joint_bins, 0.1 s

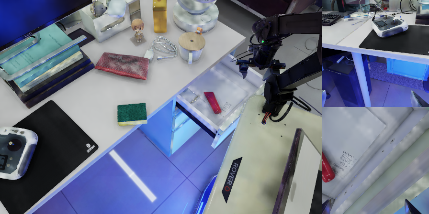R joints -53 67 28 -51 -2 18, 88 -409 6, -4 3 -100, -94 -34 3, 70. L joints -4 0 1 -9 -7 4, 235 301 121, 98 5 -19, 4 -100 -8, 87. Camera 141 270 724, 24 -47 -85, -89 -46 0

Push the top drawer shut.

92 133 130 124 123 107 206 128 128 128 128 128 128 255
